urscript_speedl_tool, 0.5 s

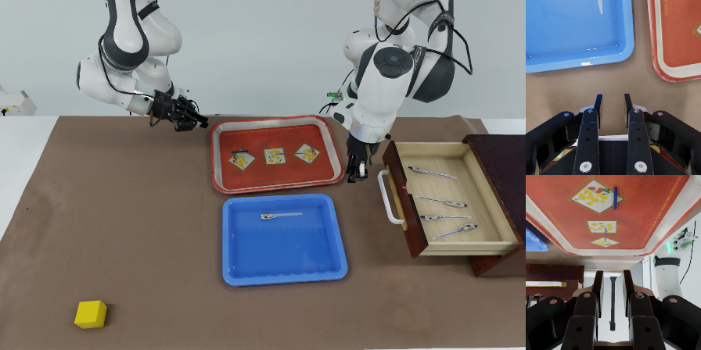R -167 712 715, 82 56 10, -13 1 99, 20. L 246 690 506, 2 100 -1, 5 0 100, 27. Camera 875, 2 81 59, 100 -2 0

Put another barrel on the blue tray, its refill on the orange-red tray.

speedl(in_tool([-0.058, -0.043, 0.005, -0.05, 0.04, -0.03]), a=5) # right
rq_move(197) # right
speedl(in_tool([-0.104, 0.025, -0.043, 0.00, 0.00, 0.09]), a=5) # left
rq_move(175) # left
